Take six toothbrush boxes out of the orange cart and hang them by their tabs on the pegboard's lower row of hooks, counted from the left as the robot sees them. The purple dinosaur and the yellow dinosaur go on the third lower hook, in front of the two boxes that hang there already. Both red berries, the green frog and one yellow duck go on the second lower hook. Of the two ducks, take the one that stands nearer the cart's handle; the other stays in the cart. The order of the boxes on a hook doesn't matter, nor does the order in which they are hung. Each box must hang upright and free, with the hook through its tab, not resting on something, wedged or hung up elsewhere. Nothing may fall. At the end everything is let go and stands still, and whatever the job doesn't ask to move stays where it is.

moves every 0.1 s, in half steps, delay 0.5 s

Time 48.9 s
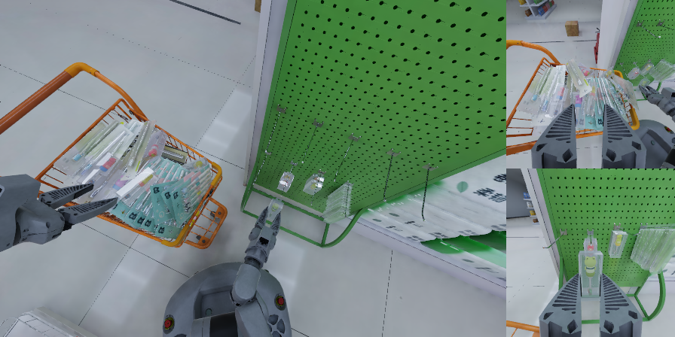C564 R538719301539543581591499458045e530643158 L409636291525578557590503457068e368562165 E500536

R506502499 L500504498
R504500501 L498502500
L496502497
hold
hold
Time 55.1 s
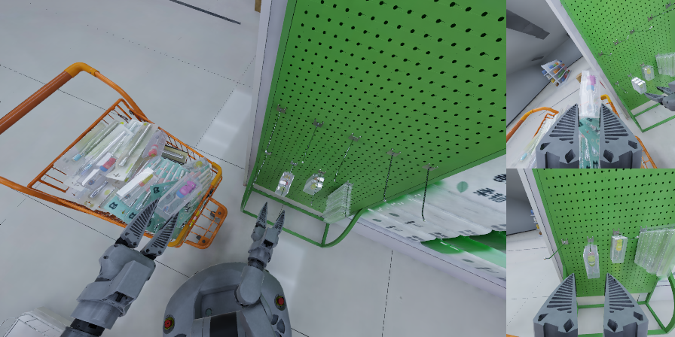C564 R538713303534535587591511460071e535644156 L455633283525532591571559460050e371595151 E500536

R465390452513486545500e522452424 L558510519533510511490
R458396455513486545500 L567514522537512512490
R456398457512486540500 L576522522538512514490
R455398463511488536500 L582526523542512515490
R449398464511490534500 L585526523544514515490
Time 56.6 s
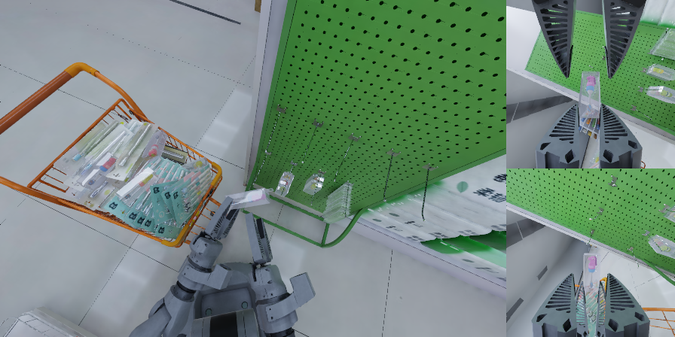C564 R510640278478507597540592502077e551622113 L496646291546476586541591503050e393630174 E500536

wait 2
R491502519
R486504538498496502500
R484502550498496502493
R492500553500498500493
R492500551502500500491
R492502549502500500495
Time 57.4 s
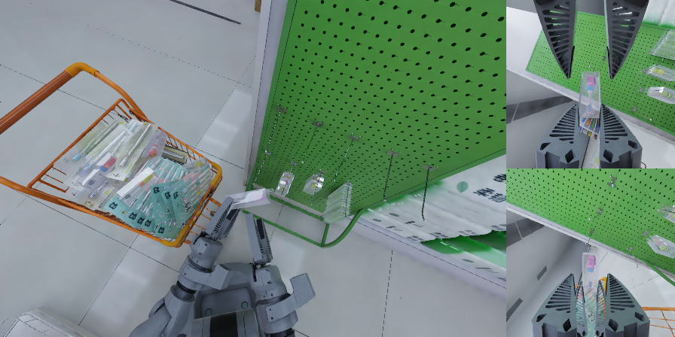C564 R510641278478508597540592501077e550622114 L497646291546476585541591504050e393630174 E500536

R497502536500500500460
R500498524500502500460
R502498512500502500460
R503498509500500500460
R503498505502500500460
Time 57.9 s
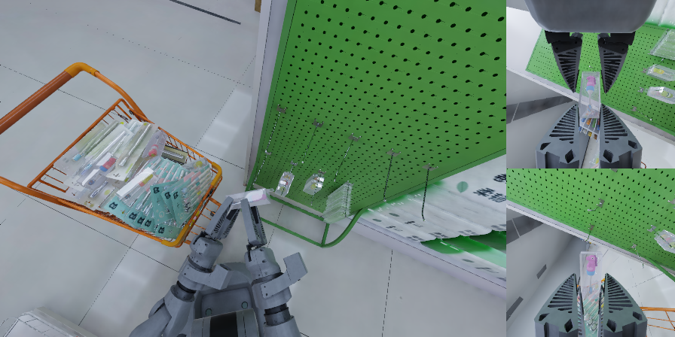C564 R506642289476509597539592501065e548631123 L497646291546476585541591504050e393630174 E500536

R503498505
R504498503
R504498503
R504498503
R504498503
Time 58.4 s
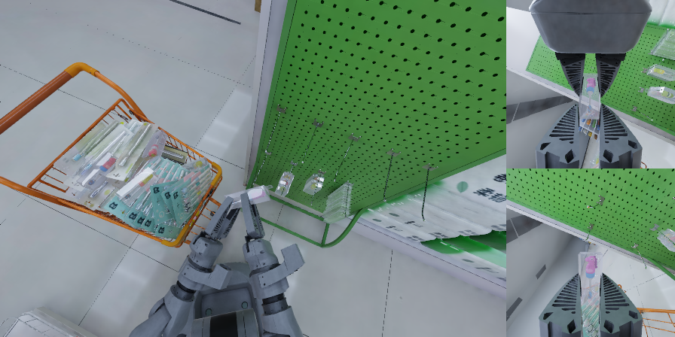C564 R505643293476510597539592500046e546634127 L496646291546476585541591504050e393629174 E500536

R504498503
R504500503
hold
hold
hold
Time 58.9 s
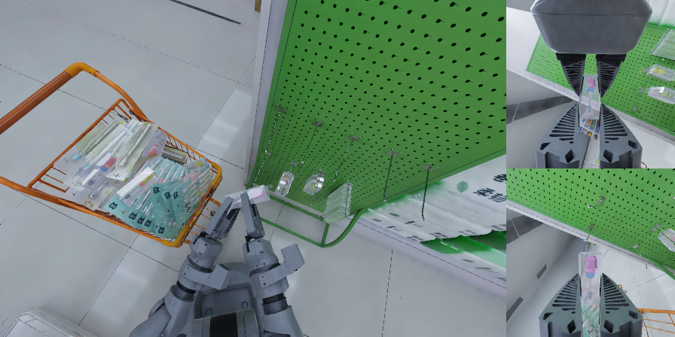C564 R505643293476509597539592501046e546634127 L496646291546476585541591504050e393629174 E500536

hold
hold
L500502500498500500522
L500502500500500500522
L498502502500500500520
L498502502500498500505
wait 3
L493502491
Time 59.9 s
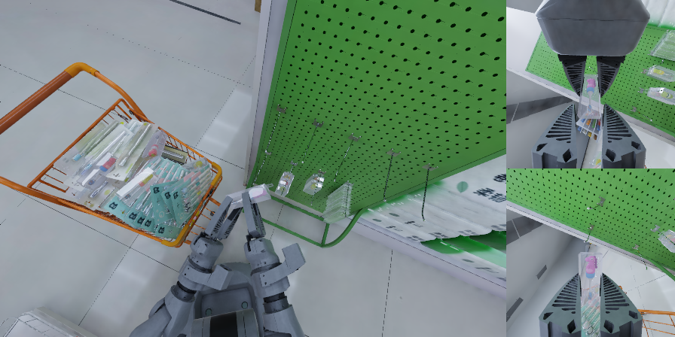C564 R506642293476509597539592501046e546634127 L497646290546476585541591503068e393630174 E500536

L487506482
R521490505497500495490 L477508464
R547480511495502491490 L471508451496500499500
R562492507496504483490 L459492461484498496500
R561516501493504477490 L447476478475492494500
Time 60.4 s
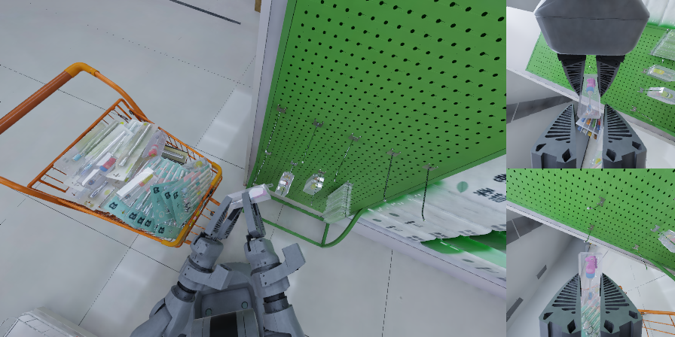C564 R506642293476509597539592501046e547634127 L497646290546476586541591504070e393629173 E500536

R567564486485508463490 L443458491465490493492
R573596475483510451490 L443450501459488492492
R574614469482512449490 L445452502459490492490
R574620467480512448490e502488484 L447462502459490492495
R570616468479512450490 L451474503461490492500
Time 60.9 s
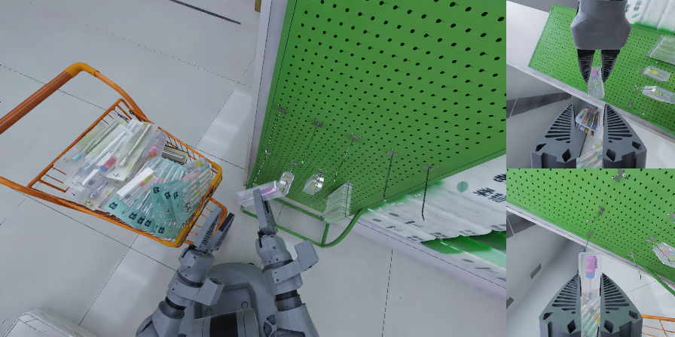C564 R516641295479514597546589497046e550635128 L489645283544481588543590498070e386624167 E500536

R568616468479512452490 L453480501463490492500
R565612471481510453490 L455488501462490494500e494486489
R564604475483510455490 L457494502464492495500e503510494
R569602482484510457490 L460500500465492491500
R573602487484510457490 L459498504467490491500
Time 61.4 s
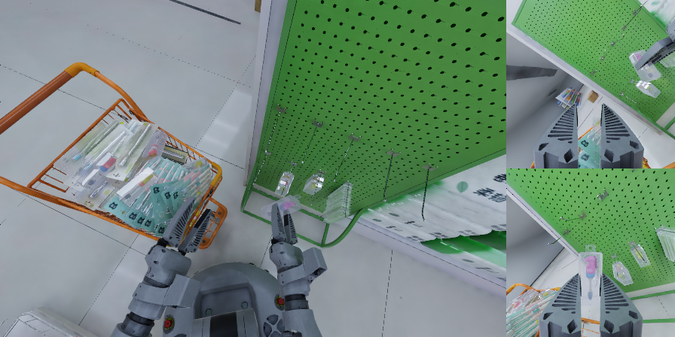C564 R536666290500532595578559480046e554633125 L473633285533510594552581473058e375608162 E500536

R567590498487508464490 L460492508469490491500
R558576507490508470490e478524541 L462486512473492492500
R543550523495506481490e478522541 L466488513479492493500e477434545
R531532535497504493490 L461486514484492498500e473416534
R521516538 L457486516484490498500e475414531
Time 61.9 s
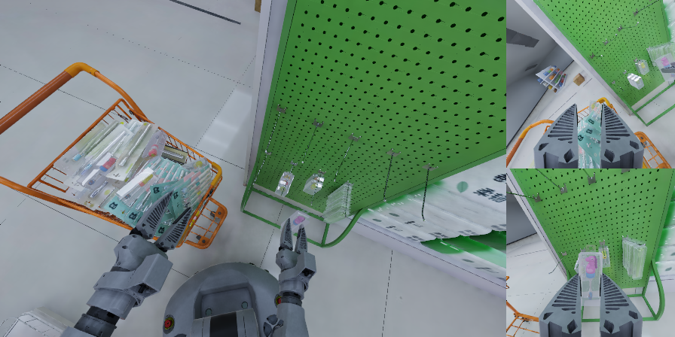C564 R555694283526542587592518464046e554635128 L460632286526539588560565453058e373603163 E500536

R513514532 L456482522486490498500
R509508518 L452486521480490497500
R505502507 L447494514473490494500e486410524
L432484524473488494500e489402521
L432484524473488494500
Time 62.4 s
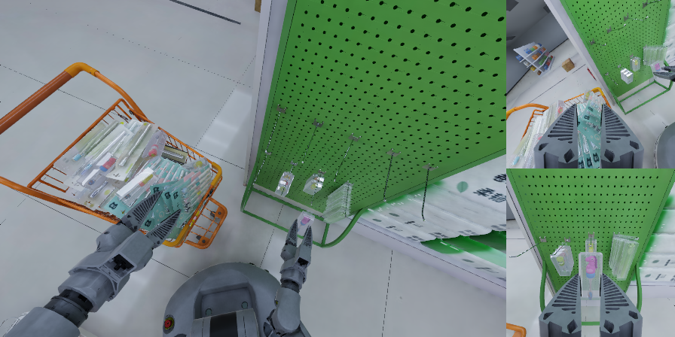C564 R566709287537542583592498460046e551640137 L453633286525558578567548443058e372597173 E500536

L432486524473488494500
L432490522473488494500
L429488526475488494500
L426486531479488495500
L429486530479490493500
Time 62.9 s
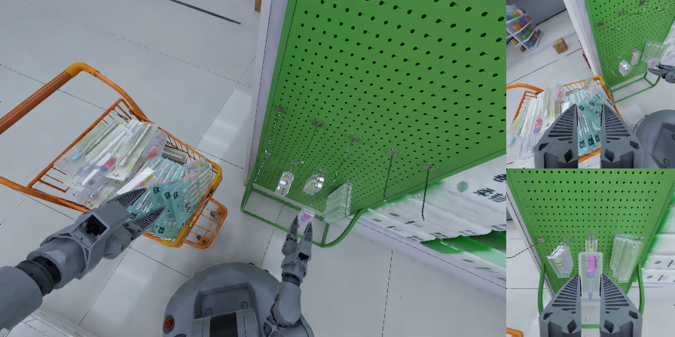C564 R567710290537542583592498460046e551642141 L442635288522574563573530439058e369578180 E500536

L433494526479490493500
L440496525479490493500
L444502522477492494500
L471490518488496496500
L500482514
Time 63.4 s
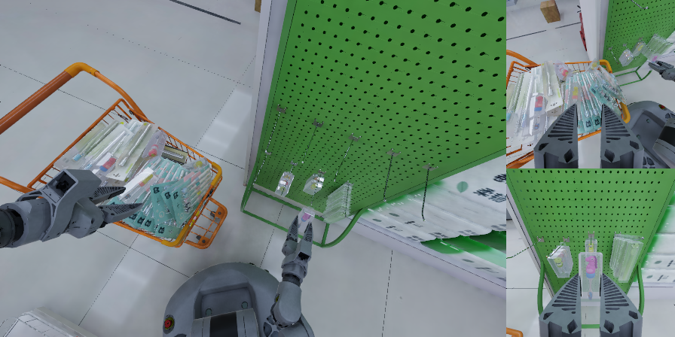C564 R567710290537542583592498460046e551642141 L425641290522588541580508440058e370561188 E500536

L503492505
L502496502
hold
hold
hold
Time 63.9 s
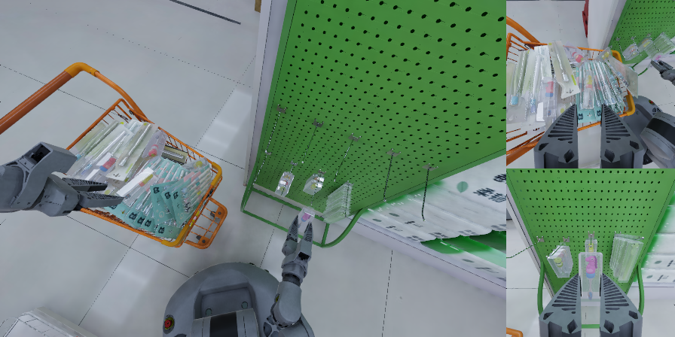C564 R567710290537542583592498460046e551642141 L412643294523593527584495445058e375553196 E500536

hold
R500500502 L501510504502502498493
R501500504 L503522507503504496493
R503500507 L501532504501506496491
R503500507 L501534504501506496495
R503500509 L503534507501504496500e503496505
R503502509 L505536505e505496509
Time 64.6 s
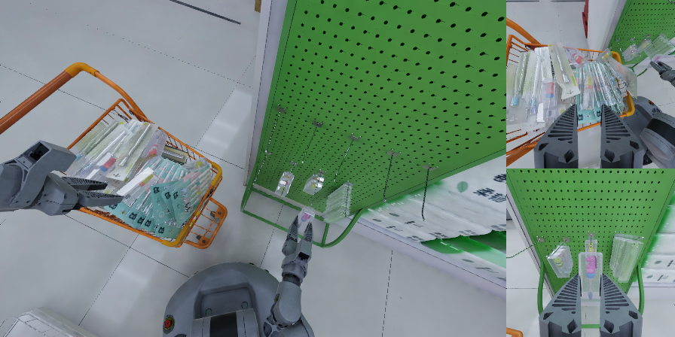C564 R567710290537542583592498460046e551642141 L412642294524593527583495445058e375552197 E500536

R502502510 L509518518
R504504511 L514530512
R504504511 L514530504498502498460
R505504509 L510520502498502498460
R504504511 L504512501498500500474
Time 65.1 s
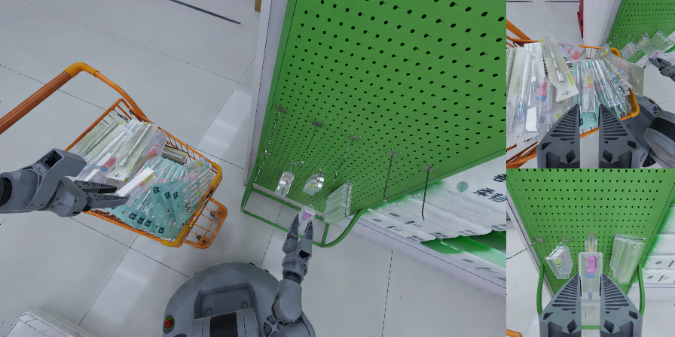C564 R568711291537542583592498460046e551642142 L413651295528592526581493441046e374554197 E500536

R506506511 L503512496498500500473
R506504515 L503510494498500500473
R507502517 L501510494e502488502
R504500513 L501510494e502488502
R501500504 L501506494
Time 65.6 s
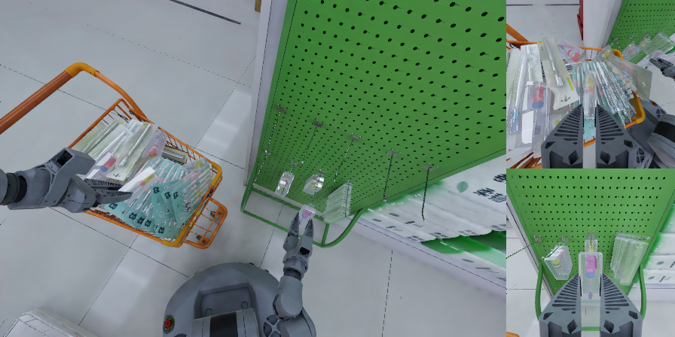C564 R569712294537542583592498460046e551643144 L415655299529592528580493441027e375555199 E500536

L501510494
L501510494
L501510494
L499510492
L499510492
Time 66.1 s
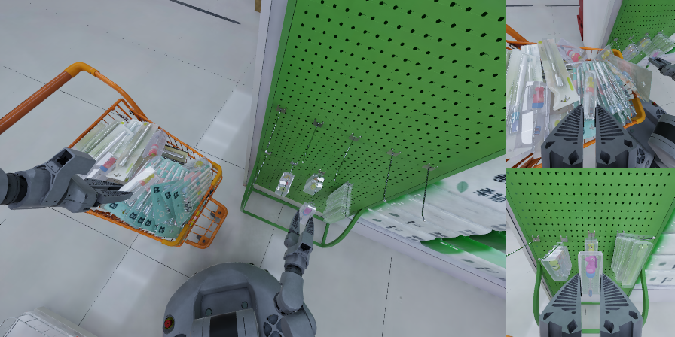C564 R570713296537542583592498460046e551644147 L415655299529591528580493441027e376554199 E500536

L501510494
L501510494
L501510492
L499510492
L499510494
L501510494
R503508509504500499490 L484504471
R505514517509500497490 L467498450
R507512523510498498490 L462488446
R507510523510500498490 L465476452
R513508536513500494490 L484440469
R517506547515500492490 L498412484
R518502551517500493490 L519408497502502498490
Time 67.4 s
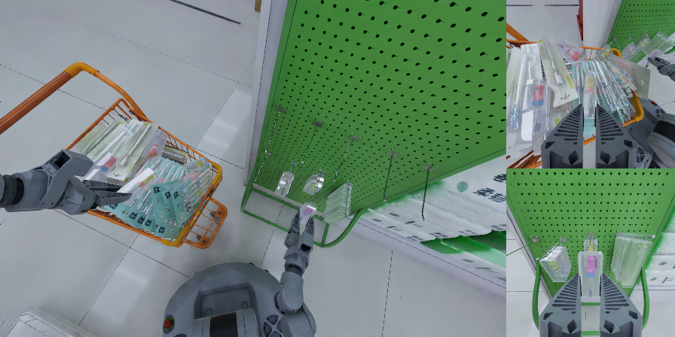C564 R571714297537540584591499460046e551645148 L413654296529591528580493441027e375553197 E500536

R520500554517500493490 L535418499505504497490
R520500554515500492490 L569442498509510493490
R518500551515500492490 L597460501512514488490
R515500545513500494490 L611480503513516484490
R512498540511500496490 L619490504515516484490
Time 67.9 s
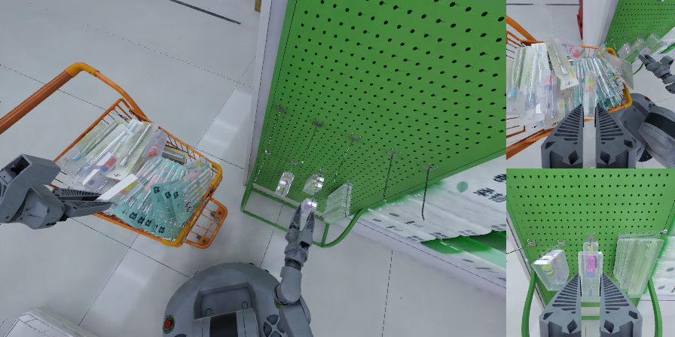C564 R574717305538529588592500460046e549647158 L409641288529592528580492441027e372549188 E500536

R504496525507500497521 L623498503515518484490
R500496512502500498521 L625500503515518482490
R495496503500500500520 L625508503515518482490
R494498497500500500505 L623516503515518482490
R485500467496500501500 L617526500515518482490
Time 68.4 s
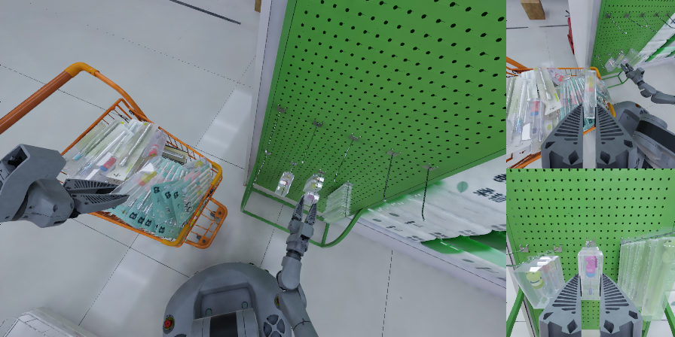C564 R579719315539517590592499460046e545648177 L427628289539586533574491434027e372547186 E500536

R475496441491500503500 L613536499513518482490
R464500420490498502500 L607548500513518484490
R459502411488498502500 L608554498515518482490
R458496417489496506505 L610558497515518482490
R457486425490494511505 L608560496513518482490
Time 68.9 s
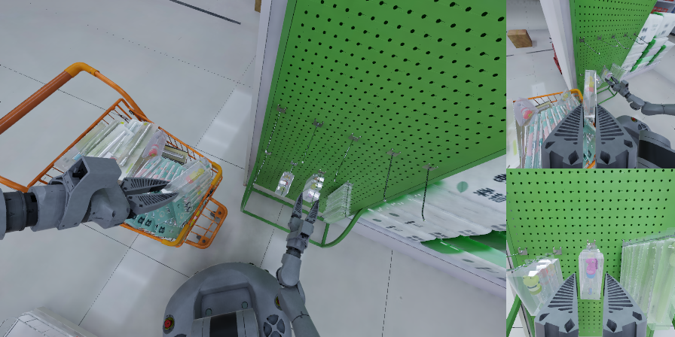C564 R579717317540514591592500460066e544647180 L460628292558572538561493421027e372553189 E500536

R452462442493488521505 L603558500513518482490
R444438457495480530500e532464396 L603558500513518482490e533586548
R440414469500472536505e545458402 L563536496506510489490e522560528
R445404473502470541500 L524524488
R435392478504468543505 L505506497
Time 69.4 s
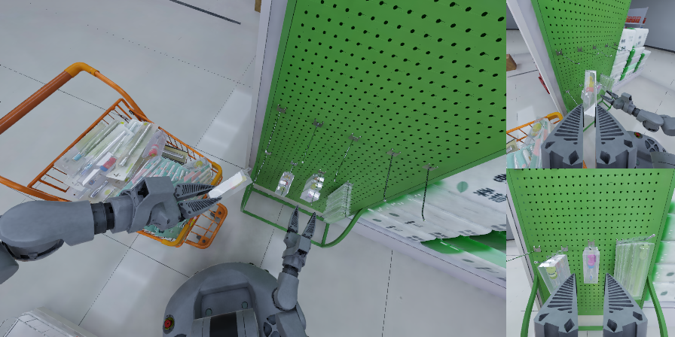C564 R572714301538521590592501461068e547647157 L484638293572558537548496412027e374563197 E500536

R428388479503468545500
R424390480502468541500
R420394482502468539500
R417400485502472537500
R419406488503474533500
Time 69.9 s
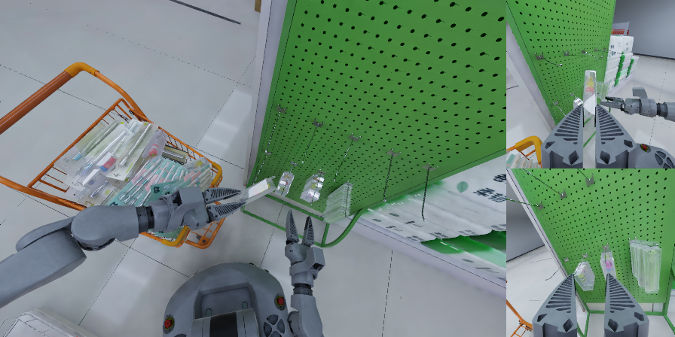C564 R559696292514529595593528478074e557638133 L502648294582547534538500408027e379577205 E500536

R417408489503476531500
R414410491502476529500e504508511
R414408493502476529500e497514520
R416402495503478531500
R450442498503488519500
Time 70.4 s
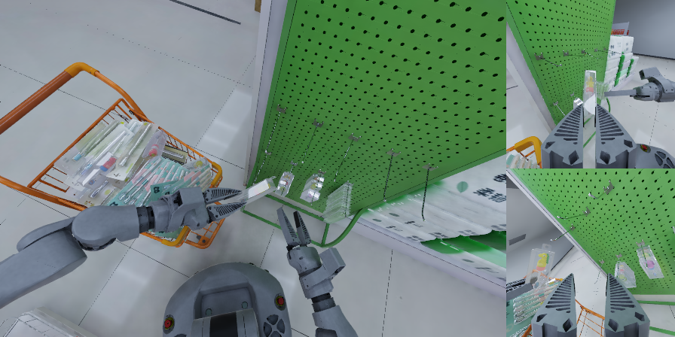C564 R538665289475523594575566504077e571630125 L502648294582547534538499408027e379577205 E500536

R484482502501496504500
R494498499
R496500499
hold
hold
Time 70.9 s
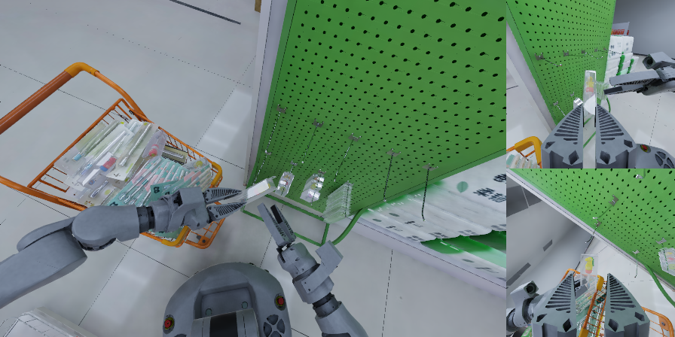C564 R519642287453511588553583518077e573632128 L502648294582547534538499408027e379577205 E500536

hold
hold
R492508515500498502500
R483518530499496504500
R474520537499494504493
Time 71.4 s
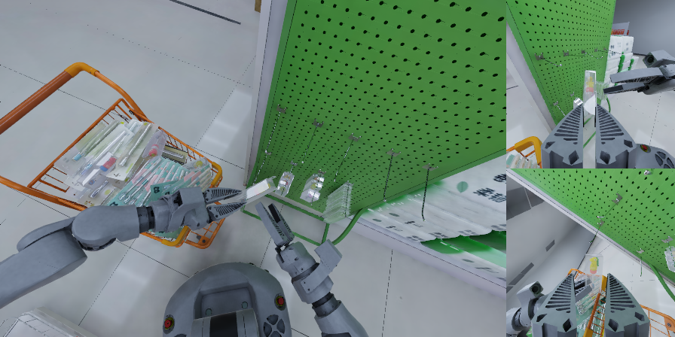C564 R518641287452510587552583519077e573632129 L502648294582547534538499408027e379577205 E500536

R470514536501494504493
R470508536502498502491
R470504536500498502495
R482502528500500500460
R485504518500500500460
R489504506500498500460
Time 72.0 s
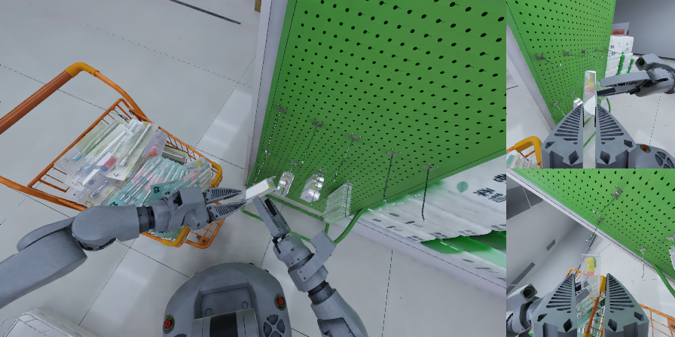C564 R515644292450510586550584519072e572636135 L502648294582547534538499408027e379577205 E500536

R491504503500498500460 L503500494
R492504499500498500460 L503500492
R492504499 L505500491
R494504497 L505500491
R494504497 L505500491
